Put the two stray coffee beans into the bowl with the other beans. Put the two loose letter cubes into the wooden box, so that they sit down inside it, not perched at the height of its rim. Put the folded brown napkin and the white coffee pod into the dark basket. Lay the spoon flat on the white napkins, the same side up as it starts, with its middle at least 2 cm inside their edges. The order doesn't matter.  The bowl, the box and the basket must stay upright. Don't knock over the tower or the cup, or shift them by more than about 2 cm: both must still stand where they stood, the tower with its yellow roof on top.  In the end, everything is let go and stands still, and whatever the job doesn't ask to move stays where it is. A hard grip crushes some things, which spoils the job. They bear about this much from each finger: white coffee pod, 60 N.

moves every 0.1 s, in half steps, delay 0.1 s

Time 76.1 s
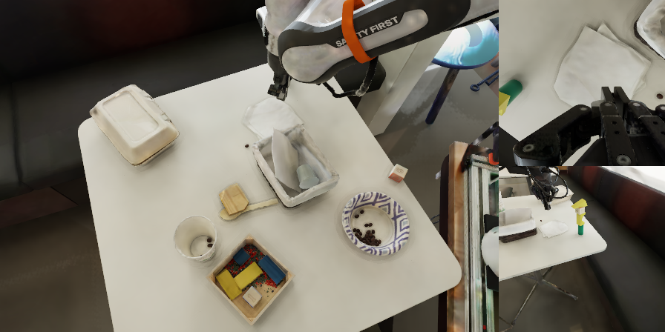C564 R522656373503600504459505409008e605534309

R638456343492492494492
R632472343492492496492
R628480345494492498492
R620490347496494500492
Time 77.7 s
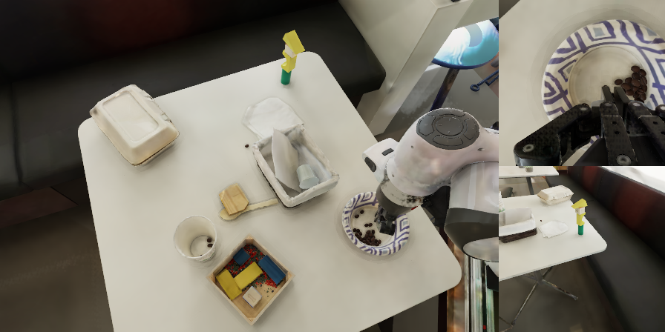C564 R574677302508600496470499404008e633518285

R492534492
R488518494
R488508494
R488500494498500502514
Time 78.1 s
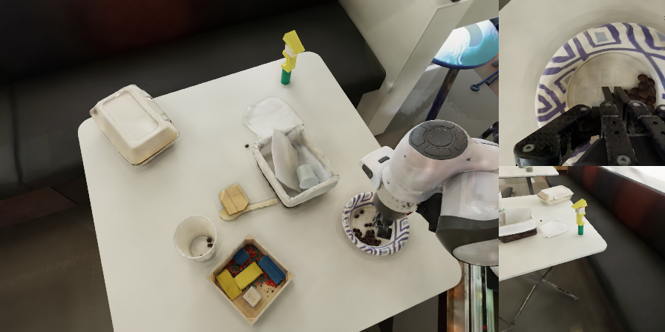C564 R575682301509600496470499405008e625520288

R488498494498500502512
R490496494498500502512
R490498494
R492498496
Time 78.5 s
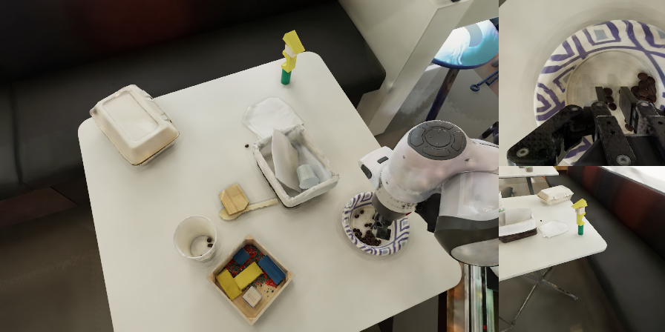C564 R574683301509600496469499405021e624520288

R494498498
hold
hold
hold
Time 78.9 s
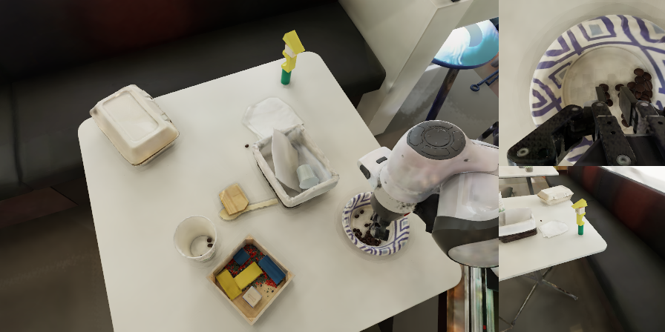C564 R573682301508600495469498405020e624520288

hold
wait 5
R502488500
R502478500
R506452508500504498506
